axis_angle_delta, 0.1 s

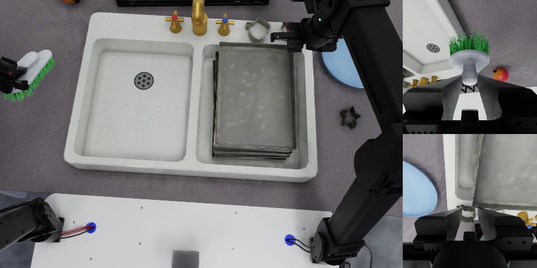R 425 -228 153, 29 4 -96, -11 99 1, 26. L 287 344 222, 51 -21 -83, 35 94 -3, 23. Camera -14 -32 816, 31 2 -95, 7 -100 1

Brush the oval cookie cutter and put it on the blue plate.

right position: 5.5 -0.2 -1.3; rotation: -0.04 -0.36 0.93 5.9; gripper: 2.6
left position: 0.0 0.0 0.0; rotation: 0.19 -0.13 0.97 0.1; gripper: 0.0
